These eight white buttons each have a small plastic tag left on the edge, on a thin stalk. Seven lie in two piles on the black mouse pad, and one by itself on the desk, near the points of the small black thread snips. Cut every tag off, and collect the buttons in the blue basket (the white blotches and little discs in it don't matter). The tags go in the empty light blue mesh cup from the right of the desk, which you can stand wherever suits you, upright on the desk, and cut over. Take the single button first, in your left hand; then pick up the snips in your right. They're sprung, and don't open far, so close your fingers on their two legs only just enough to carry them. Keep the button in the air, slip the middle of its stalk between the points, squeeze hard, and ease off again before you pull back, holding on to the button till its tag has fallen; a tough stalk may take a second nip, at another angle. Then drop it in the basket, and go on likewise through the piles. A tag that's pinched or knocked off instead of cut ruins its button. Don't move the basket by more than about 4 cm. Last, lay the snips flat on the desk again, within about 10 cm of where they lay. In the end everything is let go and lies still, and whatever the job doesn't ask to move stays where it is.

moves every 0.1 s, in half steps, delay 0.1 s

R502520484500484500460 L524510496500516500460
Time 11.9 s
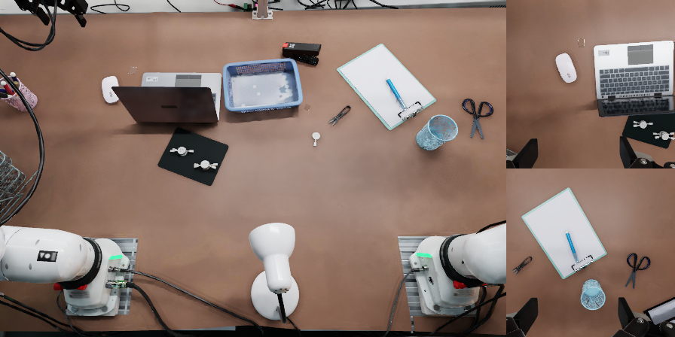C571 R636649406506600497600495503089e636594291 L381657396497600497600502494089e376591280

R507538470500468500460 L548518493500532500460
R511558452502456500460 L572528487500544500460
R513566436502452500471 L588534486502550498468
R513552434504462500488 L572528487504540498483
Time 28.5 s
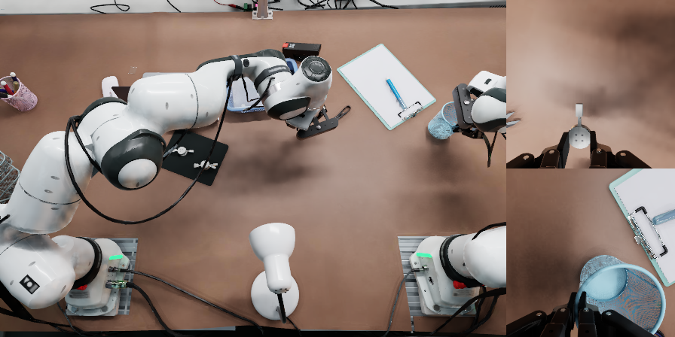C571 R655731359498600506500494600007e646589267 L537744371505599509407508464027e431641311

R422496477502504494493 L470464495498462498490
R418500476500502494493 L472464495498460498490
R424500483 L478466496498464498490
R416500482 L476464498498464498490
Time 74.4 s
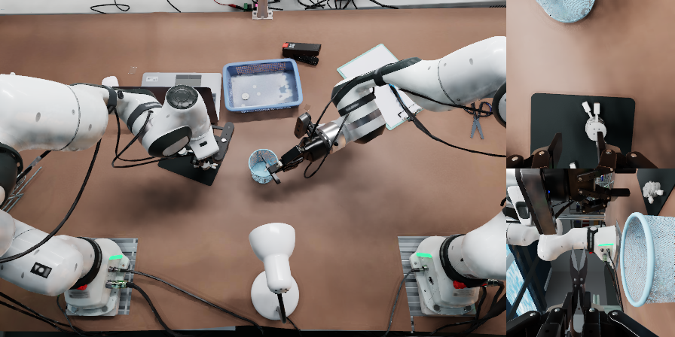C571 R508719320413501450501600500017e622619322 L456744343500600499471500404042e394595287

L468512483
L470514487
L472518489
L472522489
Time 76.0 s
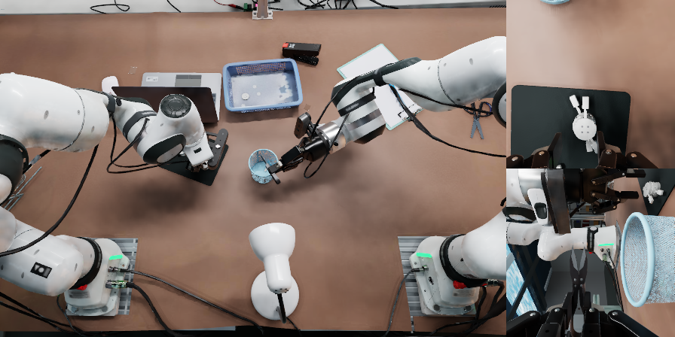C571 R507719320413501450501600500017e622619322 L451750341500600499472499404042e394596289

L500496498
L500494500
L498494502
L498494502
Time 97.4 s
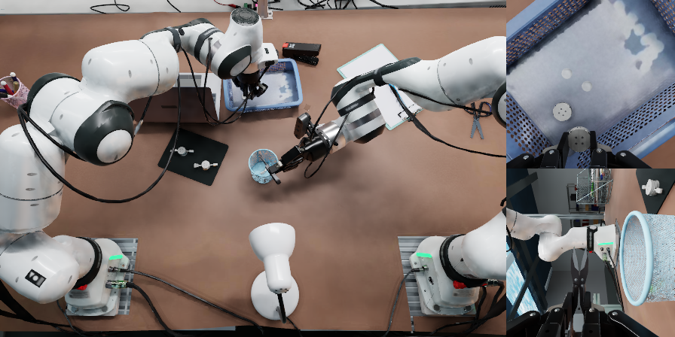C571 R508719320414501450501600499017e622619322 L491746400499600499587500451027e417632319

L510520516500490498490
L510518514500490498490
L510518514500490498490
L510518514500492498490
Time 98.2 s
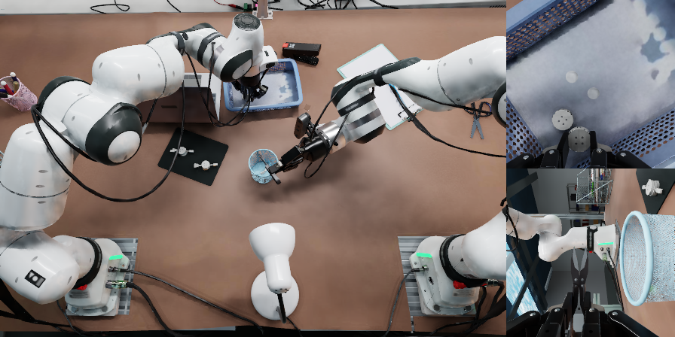C571 R508719320414501450501600499017e622619322 L490752401498600499591501458027e418637320

L514500514
L512500514
L512500514
L510502510
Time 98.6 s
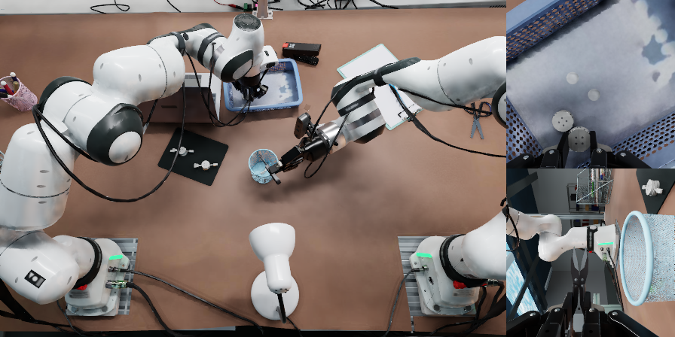C571 R508719320414501450501600500017e622619322 L491752401498600500591501459027e418637320

L510502506
L506502502
hold
hold
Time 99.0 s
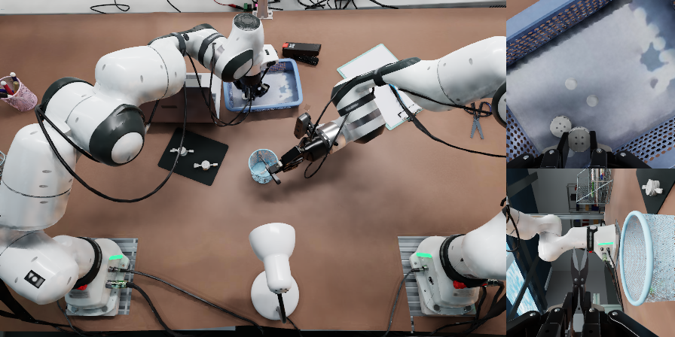C571 R508719320414501450501600500017e622619322 L492752403500600500592500460027e419638321

hold
hold
L498496498498486500516
L498492498498470500516
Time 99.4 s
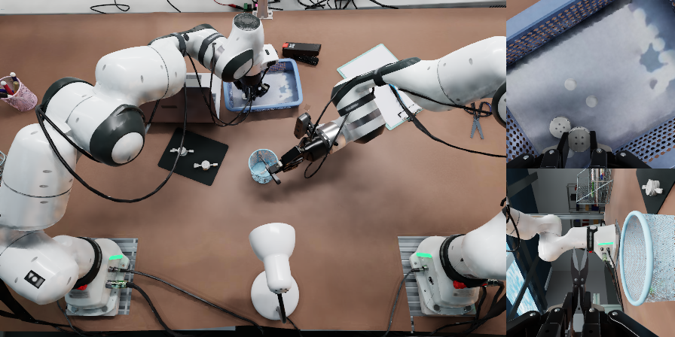C571 R508719320414501450501600500017e622619322 L492752403500600500592500461027e419638321

L498490500500456500516
L498488498500448502512
L496476492500446502500
L494466488500444502500
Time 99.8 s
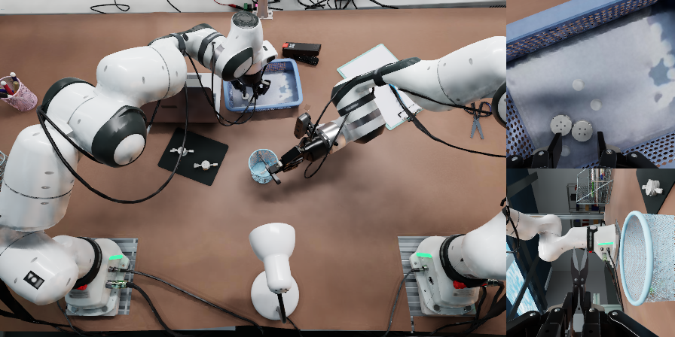C571 R508719320414501450501600500017e622619322 L493751403501600500598499480043e420638320

L486440478500442502500
L479416468500442502500
L473408443498442504500
L467408419496442504500
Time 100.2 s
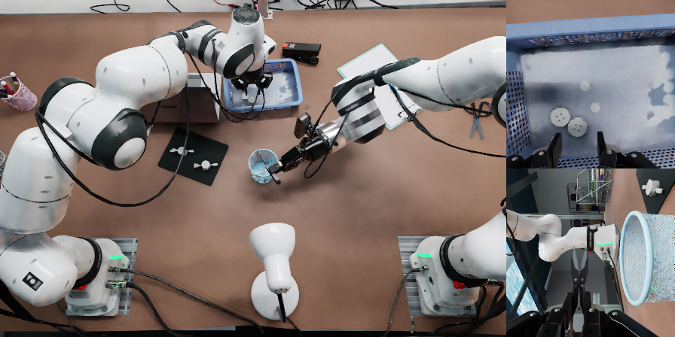C571 R508719320414501450501600500017e622619322 L495745403503600501600497507043e420635317

L466420397496442506500
L464432383494444506500
L466456405496460506500
L466462407496460504500
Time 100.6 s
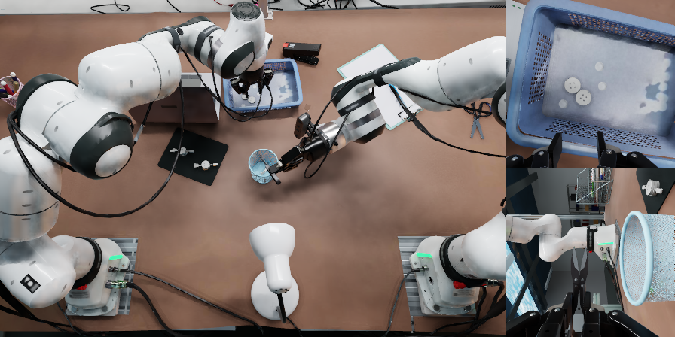C571 R508719320414501450501600500017e622619322 L495734393502600501594498534043e419624310

L466464407498454504500
L467472425498462502500
L462472415500460502500
L456470405500454502500
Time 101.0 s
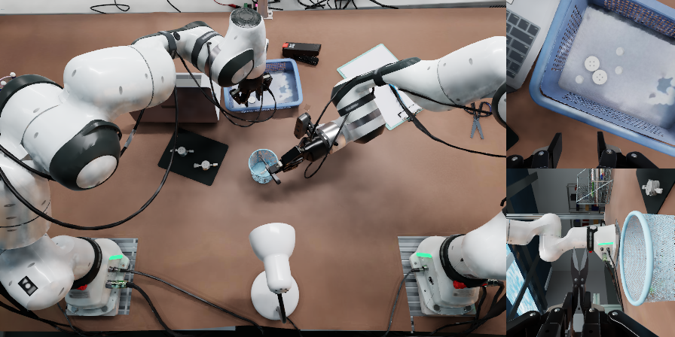C571 R508719320414501450501600500017e622619322 L494730384501600500586499551043e418616304

L457478421500464502500
L448482411500462502500
L440486407500456502500
L424498401498448502500
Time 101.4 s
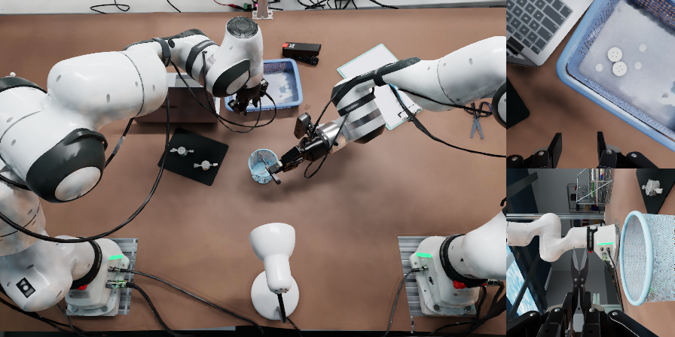C571 R508719320414501450501600500017e622619322 L492728375501600501575499566043e415610298

L414504396498444500500
L406512398498444500500
L402518402500444500500
L421510423500460500500
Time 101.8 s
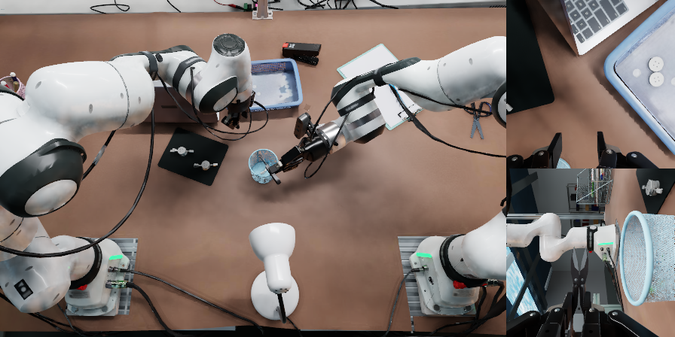C571 R508719320414501450501600500017e622619322 L484730365500600500554500584043e410604292

L423512423500460500500
L421514421500456500500
L435508433500464500500
L429512427500462500500
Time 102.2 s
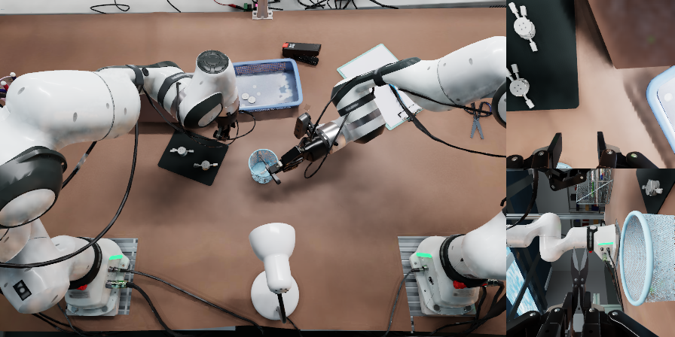C571 R508719320414501450501600500017e622619322 L475734358500600501536499593043e406600288

L425514423500456500500
L437508433500466500500
L429512427498462502500
L423514423500458500500
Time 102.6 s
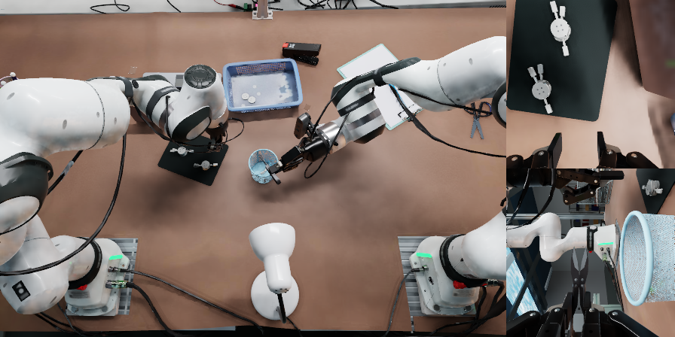C571 R508719320414501450501600500017e622619322 L469737351500600500517499598043e403597285

L437508435500466500500
L437518433500468500500
L441522437500468500500
L449520443500472500500
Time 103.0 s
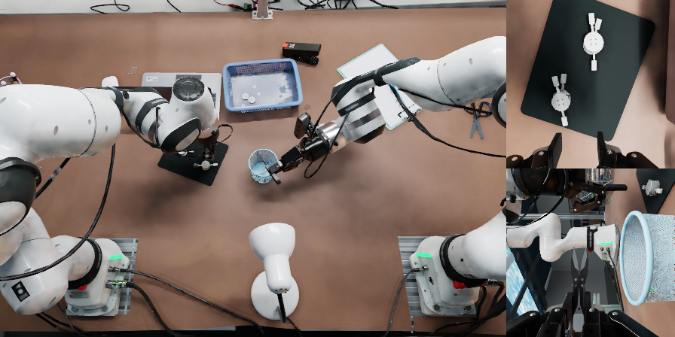C571 R508719320414501450501600500017e622619322 L462741346500600500500500600043e401596283

L457526449500482502500
L465526457500490500500
L473526461
L477522468
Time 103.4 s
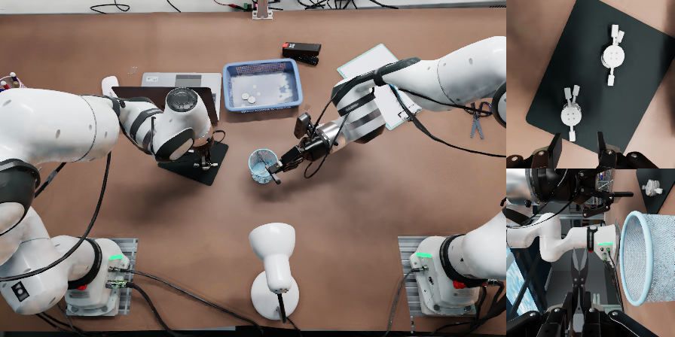C571 R508719320414501450501600500017e622619322 L458745342500600501491499600043e400596282

L481524470
L484526474
L486528476
L486530476
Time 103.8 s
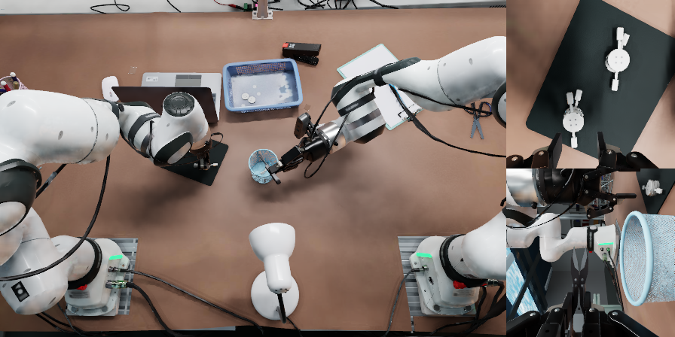C571 R508719320414501450501600500017e622619322 L457747341501600501490499599043e401596283

L486532476
L488530474
L488524474
L490518474
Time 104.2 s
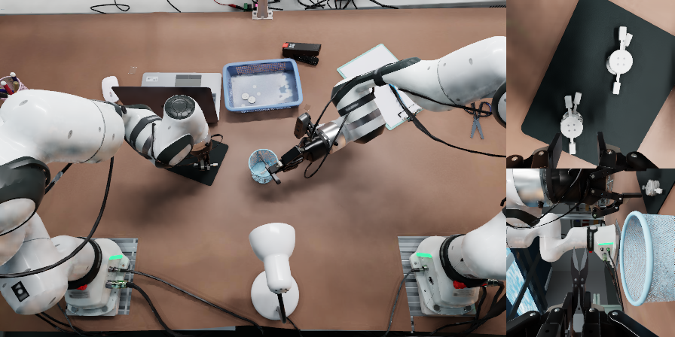C571 R508719320414501450501600500017e622619322 L456750342500600501489499599043e403597284

L492512474
L492508474
L492508474
L492508474
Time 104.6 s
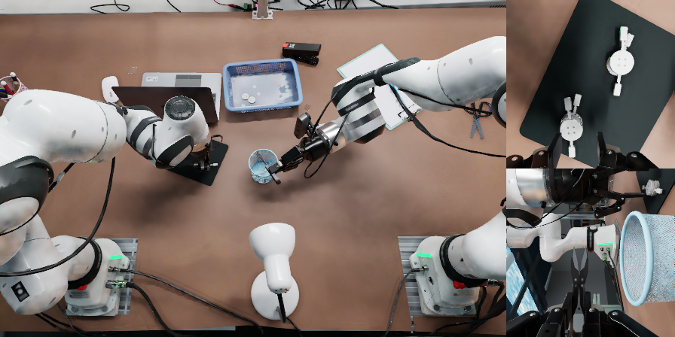C571 R508719320414501450501600500017e622619322 L456751341500600501489499599043e403598284

L492506476
L492504484
L494500492
L496496498
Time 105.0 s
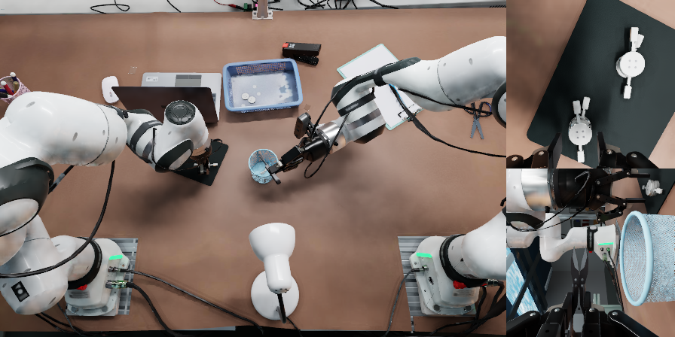C571 R508719320414501450501600500017e622619322 L455752338500600500490500600043e404598284

L498494500
L500494500
L500494500
L500494500
L500494500
L500494500
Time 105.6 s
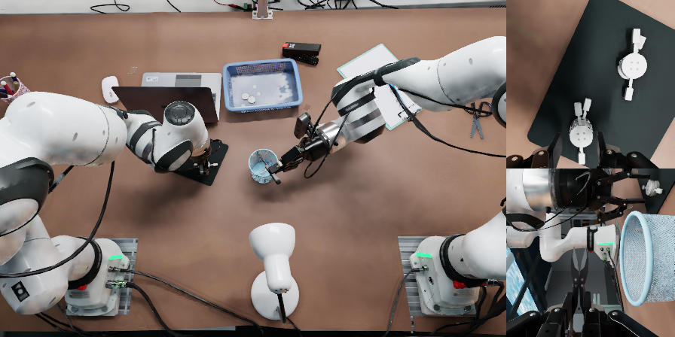C571 R508719320414501450501600500017e622619322 L455753338500600500490500599043e403598284

L500494500
L500496500
hold
hold
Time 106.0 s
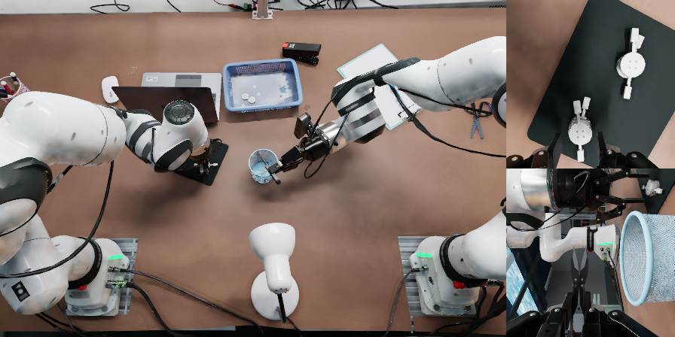C571 R508719320414501450501600500017e622619322 L455752339500600501489499599043e403597284

L496500496
L496500498
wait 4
L498506500500494502500
L498512502500490502500
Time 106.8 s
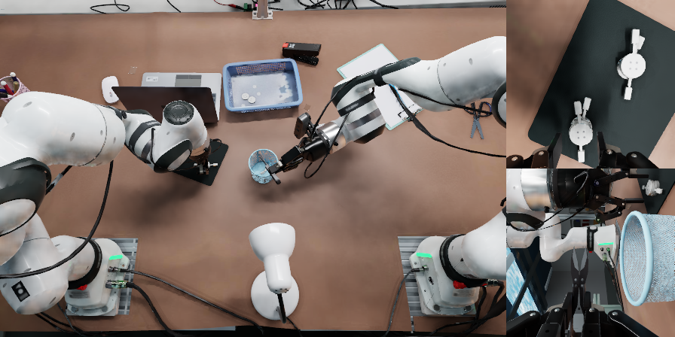C571 R508719320414501450501600500017e622619322 L455752338500600501489500599043e403597284

L498516502500486502500
L500520504500484502500
L500518504500488502500
L502518506500492502500
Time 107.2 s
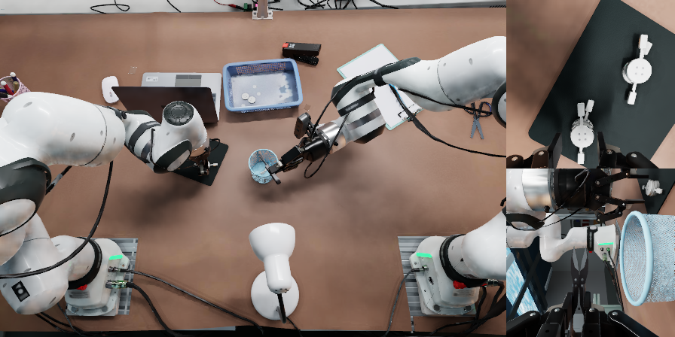C571 R508719320414501450501600500017e622619322 L455752338500600500482500598043e403597284

L502518506
L502516506
L502516506
L502516506
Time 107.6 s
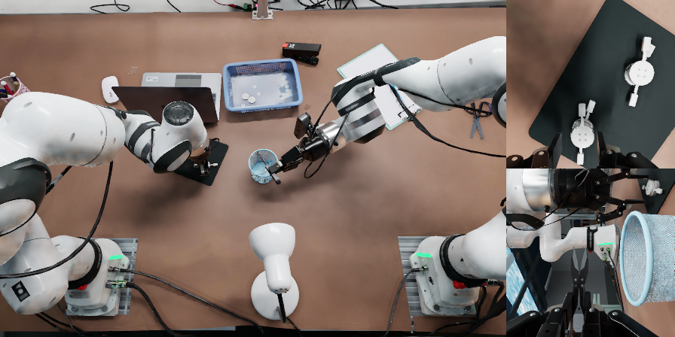C571 R508719320414501450501600500017e622619322 L455752338500600500480500598043e403597284

L502516506
L504516506
L506512508
L510506508
L510502508
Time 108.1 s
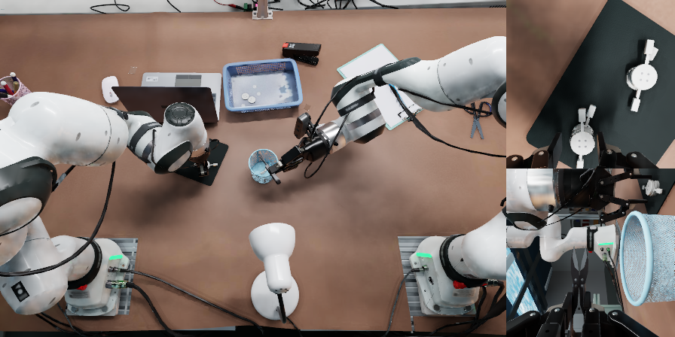C571 R508719320414501450501600500017e622619322 L454754338499600500480500598043e404598285

L506500506
L502498502
hold
hold
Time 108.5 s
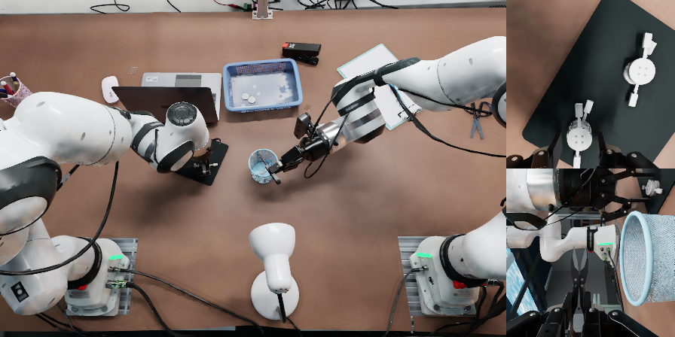C571 R508719320414501450501600500017e622619322 L455755339499600500479500598043e405599285

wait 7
L498498498500502498460
L498498498500502498460
L498498498500502500460
L498498498500502500473
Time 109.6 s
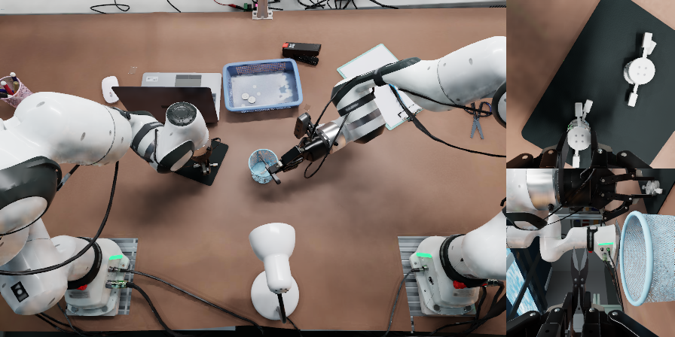C571 R508719320414501450501600500017e622619322 L455755339500600500479499598027e405599285

L498498498500502500474
L498498498500502500474
L498498498500502500474
L498498498
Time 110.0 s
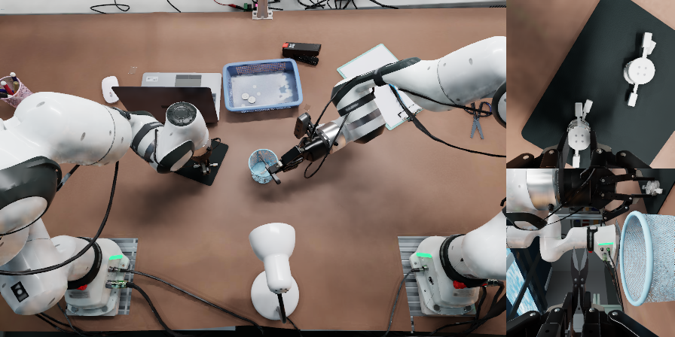C571 R508719320414501450501600500017e622619322 L455755339500600500479499598027e405599285

L498498498
L498498498
L498498498
L500482498
L502466498500504500490
L508460500500520500490
